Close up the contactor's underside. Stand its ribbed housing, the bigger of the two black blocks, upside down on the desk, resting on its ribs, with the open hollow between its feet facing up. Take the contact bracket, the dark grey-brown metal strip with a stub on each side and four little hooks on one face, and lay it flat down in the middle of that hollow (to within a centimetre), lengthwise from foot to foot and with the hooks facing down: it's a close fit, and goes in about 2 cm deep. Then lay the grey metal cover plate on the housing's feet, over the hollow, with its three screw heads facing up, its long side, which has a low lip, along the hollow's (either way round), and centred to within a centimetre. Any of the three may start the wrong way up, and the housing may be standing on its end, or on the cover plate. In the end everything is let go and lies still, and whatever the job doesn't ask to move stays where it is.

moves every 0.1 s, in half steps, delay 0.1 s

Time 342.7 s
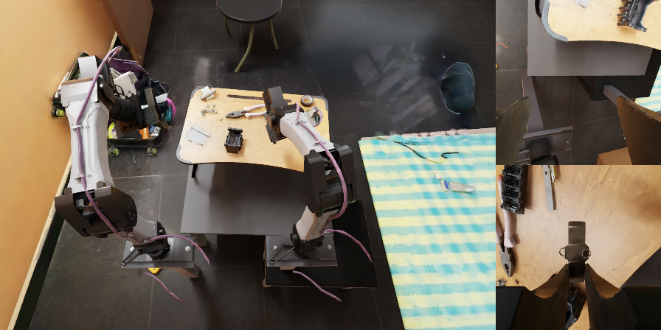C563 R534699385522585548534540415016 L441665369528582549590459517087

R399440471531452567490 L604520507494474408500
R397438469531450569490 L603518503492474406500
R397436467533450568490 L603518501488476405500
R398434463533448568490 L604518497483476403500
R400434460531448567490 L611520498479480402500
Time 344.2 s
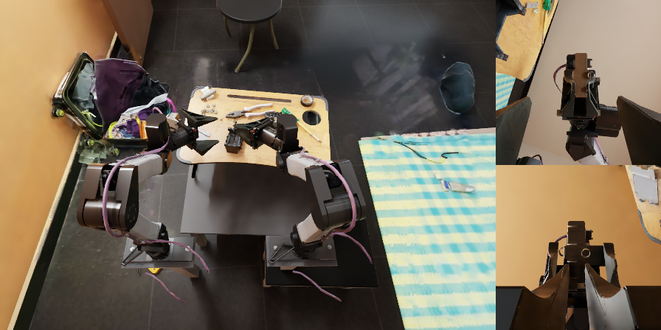C563 R497684384431525568502595467015 L482680386570527566499408539087

R482486482501488504490 L505494505
R482488482501488504490 L507494505
R482488482501488504490 L507494505
R482488482501488504490 L507494505
R482486482501488504490 L506494503
R482486482501488504490 L506494503
R482486482501488504490 L505494505
R482486482501488504490 L503494506
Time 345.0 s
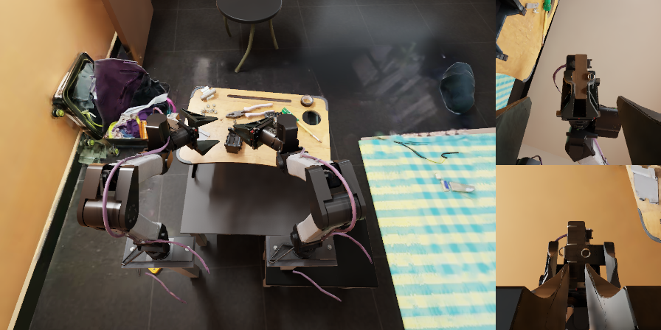C563 R497684384430524567501595467015 L483680386570527567498408539087

R482486482501488504490 L503494506
R484486486501490504490 L504492503
R491488491501494504490 L504492503
R496488497 L503492506
R498490498 L503492506
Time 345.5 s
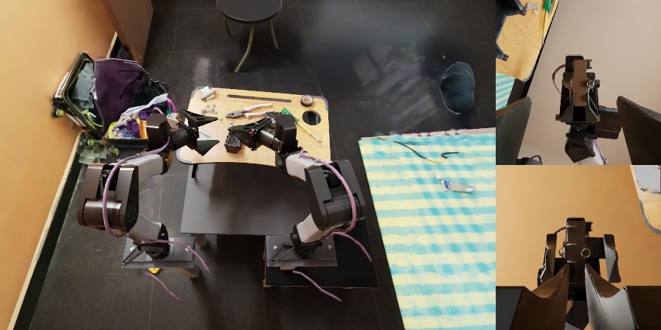C563 R495684382427524564502594467015 L483680386570527566498408539087

R498490500 L502492504
R498490500 L502492504
R498490500 L503494506
R498490500 L503492506
R498490500 L502494504
R498490500 L503492506
R498490500 L502492504
R498490500 L502492504
R498490502 L502492504
R500490502 L502492504
R500490502 L505492505
R500490502 L504492503
R500490502 L502494504
R500490502 L502496504
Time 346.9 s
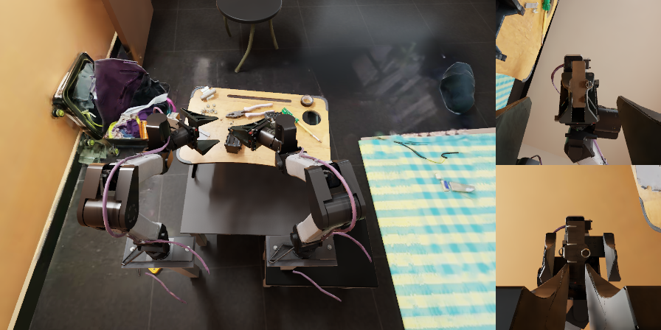C563 R494683382427524564501594466016 L483679386570527566498408539087

R500490502 L502496504
R500492502 L502496504
R500492502 L502496504
R500492502 L501496504
R500492502 L500498502
R500492502 L500498502
R500492502
R500492502
R500492502
R500492502
R500492502
R500492502
R500494502
R500494502
hold
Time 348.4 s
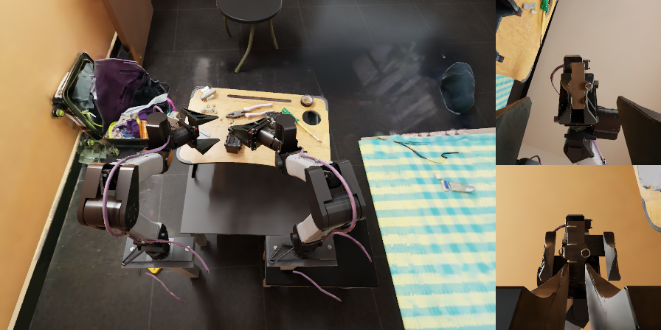C563 R494683382427523564501594467016 L483679387570526567498408538087

hold
L513502508500500500470
L526504515500498502470
L533506522501498504474
L532504526501496504490
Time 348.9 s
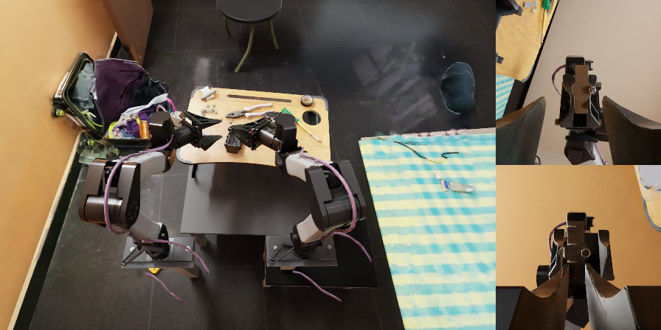C563 R494682382426523564501594467016 L486680387571528565499408540055

L517500524502494504495
L513502521502494502500
L513504521
L515506520
L510500515
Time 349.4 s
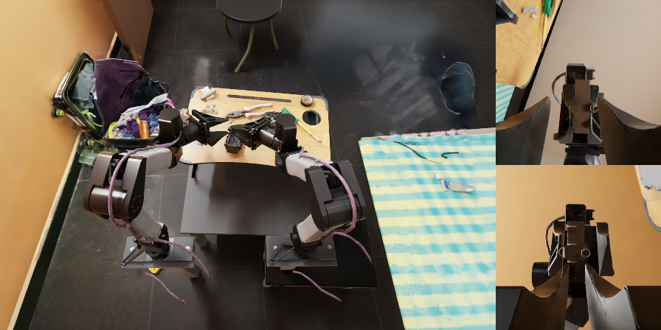C563 R494682382426523564501595467016 L491681391570529566500408540048

L508498513
L508498513
L512500515
L512500515
L510498513
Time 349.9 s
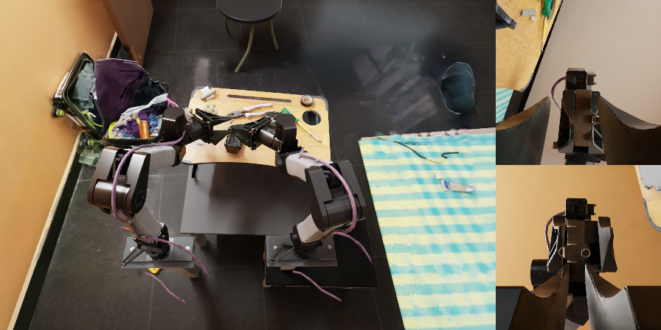C563 R494682382426523564501595467016 L493682393570529566500409540048

L503496510
L501496506
L499496504
L501496504
L501496504
L501496504
L501496504
L501494504
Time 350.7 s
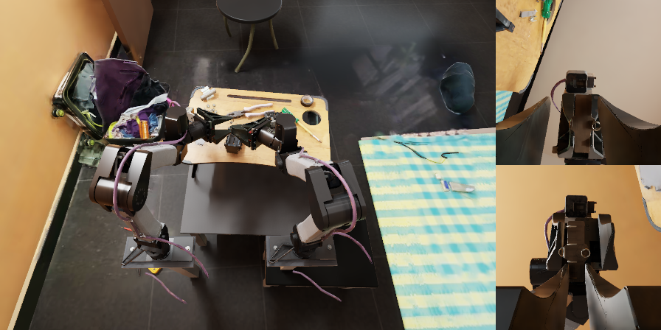C563 R494682382426523564501595467016 L494682394569529566500408540048

L500496502
hold
hold
L500498502502500500460
L500498502502500500460
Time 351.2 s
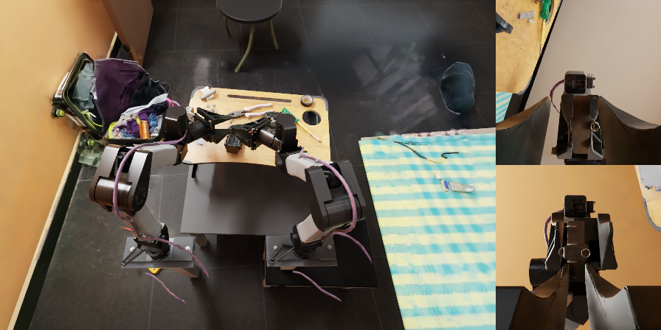C563 R494682382426523564501595467016 L494682394569528566500408539039

L500498500500500500471
L499508496498500502485
L499508496498500502485
L499508496498500502485
L499508496
L499508496
L499508496
L499508496
L499508496
L499508496
L499508496
L499508496
R500500500500500500517 L499508496
R500500498500500500517 L499508496
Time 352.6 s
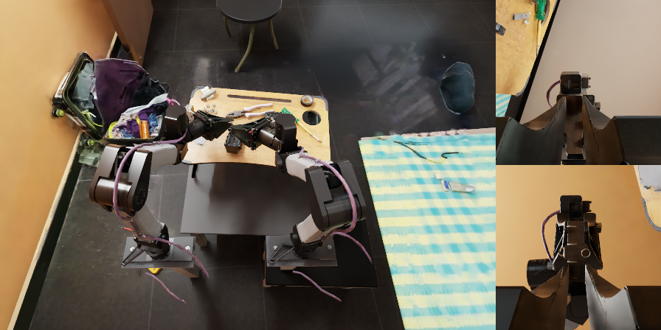C563 R494682382427523564501594467017 L494681395569527567499407538016

R500500498500500500514 L498506496
R500506498
R500506498
R500506498
R527500476498500498540
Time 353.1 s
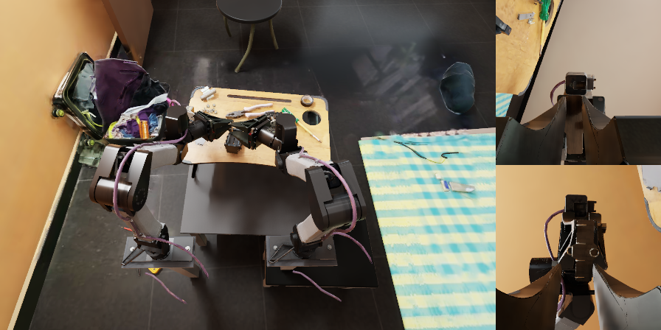C563 R494682382426522564501595468032 L494682395569529567500408539016

R555492457498500498540
R587496442496500499537 L500502502506502511490
R607514440494498497516 L501504506512504527490
R591528452493494495509 L502502514522506546490
R567532459493490495500 L506478528540510559490
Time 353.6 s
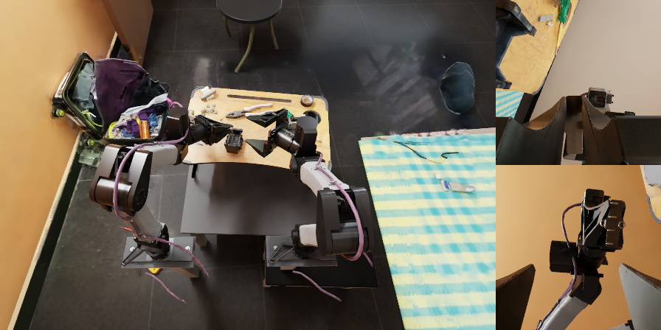C563 R509675377429520567498595470086 L494689393566539564510411544016

R532532468496488497500 L507460537551514568490
R513530474496490497500 L505456542556516571490
R501528480496492499500 L502462544556516573490
R502530484494496499500 L498468545554514576490
R502530488492500499500 L496472545552512576490
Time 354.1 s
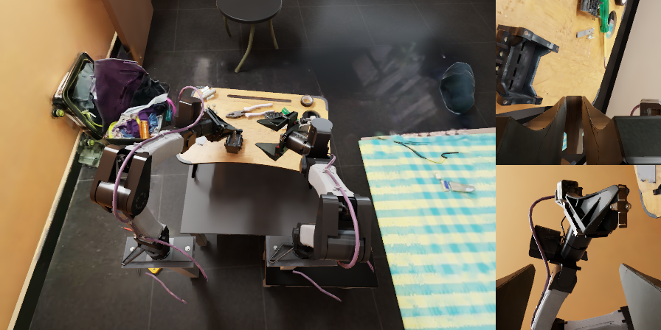C563 R515675374426520564500596471086 L496693394553555564554419525016

R503532490492500497500 L494474547550510578490
R505532489492500497500 L492480547548510578490
R505532489492500497500 L490488548544508579490
R505532489492500497500 L488500548541506579490
R505532489490500497500 L488508546539506582490
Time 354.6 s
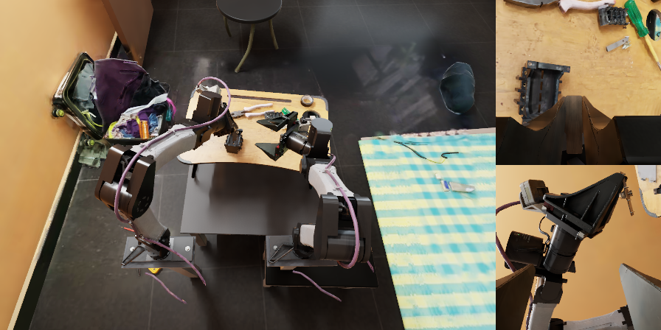C563 R515675373426519564500596471086 L498694397534559574588452498016

R505532489490502499500 L485510542536504576490
R505530491492502499500 L485510542533504568490
R505530491492502499500 L487514540526500547490
R505532491490502499500 L490522534520498528490
R505532491490502499500 L493512525512496515490
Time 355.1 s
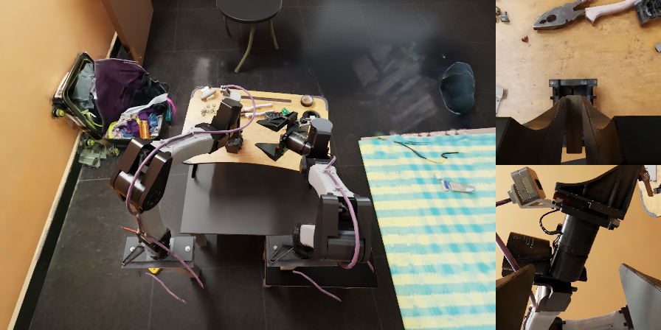C563 R515675373426519564500596472086 L497701402515555582599494486016

R505532491490502499500 L493512511505496507490
R503526494492500499500 L495512505
R502516498 L499510504
R502512498 L501510504
R502512498 L501510504
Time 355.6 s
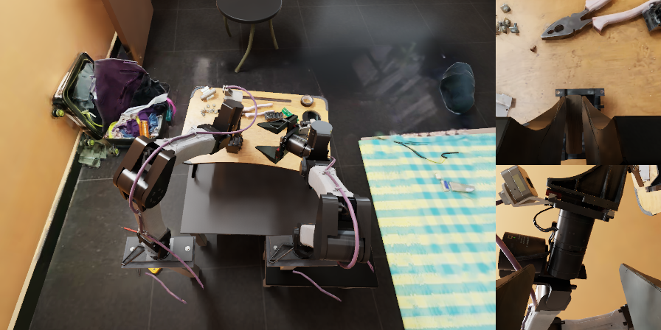C563 R515678372426521564500595469086 L496702404512552584599499487016

R500512498 L501510504
R500512498 L501510504
R500512498 L501510504
R500512498 L500510502
R500512498 L500508502
R500512498 L500506500
R500510498
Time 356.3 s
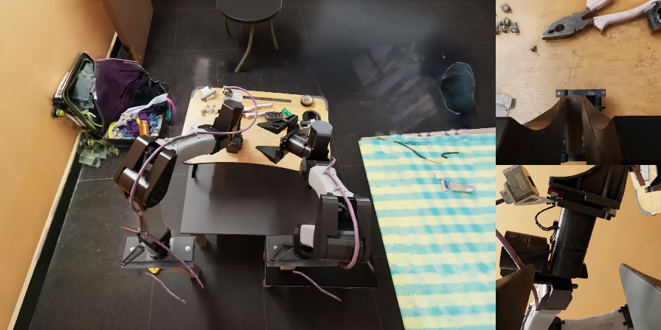C563 R516678372426521564500595469086 L496703404512552584599499487016

R500510500
R500508500
R500506500
R500506500
R500504500
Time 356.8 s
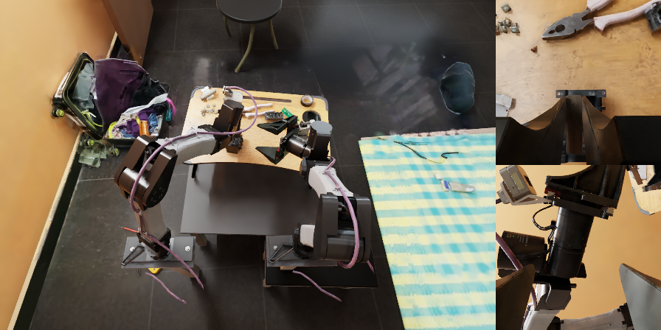C563 R516678372426522564501595468086 L495703404511552584599499487016

R500504500
R500504500
R500504500
R500504500
R500504500
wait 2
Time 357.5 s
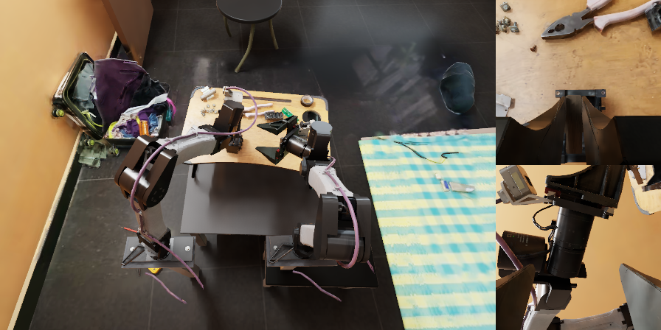C563 R516679372426522563501595468086 L496703404511552584599499487016

hold
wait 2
L504504499
L508508499
L508512499
L506512499502500500490
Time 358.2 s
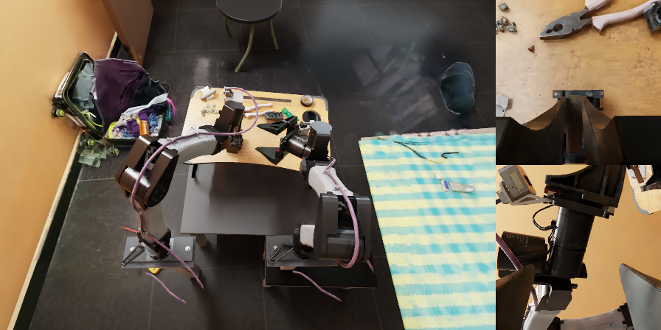C563 R516679372426522563501595468086 L496704404512552585599499487016

L502512500
L500514498
L500514498
L500514498
L499512496496500501490
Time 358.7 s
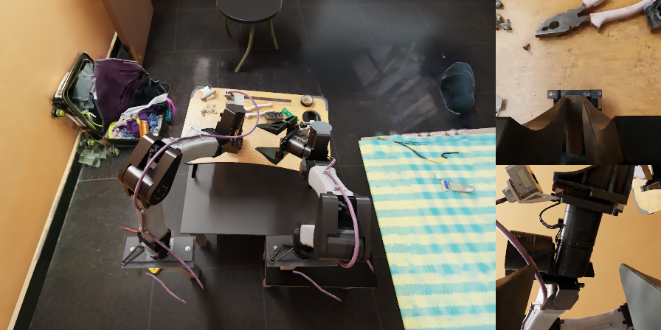C563 R516679372426522563501595468086 L497706404512551585599498487016

L499512494494500501490
L499512492490500501490
L499514490486500502490
L499516492480502505490
L501518496476502503490
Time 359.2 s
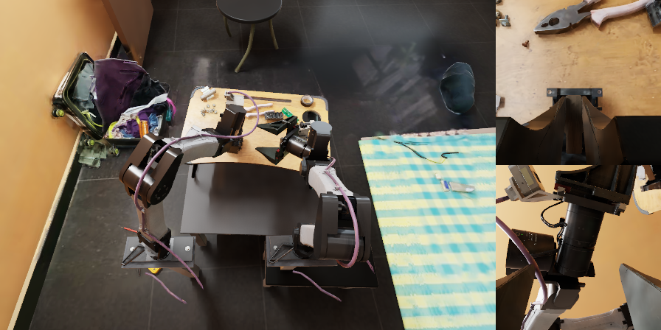C563 R516679372426522563501595468086 L497707403511554584599498488016

L502522500474504503490
L512502513479502497490
L512496515483502494490
L510498515487502494490
L510502513489502493490
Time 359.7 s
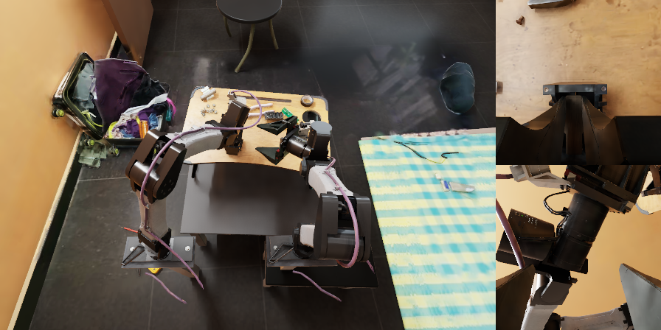C563 R516679372426522563501595468086 L496713401507567574599503489016

L507506511489502495490
L505506509491502495490
L503504508493502495490
L503504506494502497514
L503504506494502497505
